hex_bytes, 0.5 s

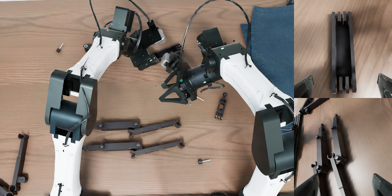R 34 763 292, -82 54 -17, 14 48 87, 57. L -2 854 468, 59 78 23, 38 -1 -93, 72. Camera 907, -2 94 34, 100 2 0

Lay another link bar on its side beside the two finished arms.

8057FE8017FD7FC7FE5E6800800800800800800325
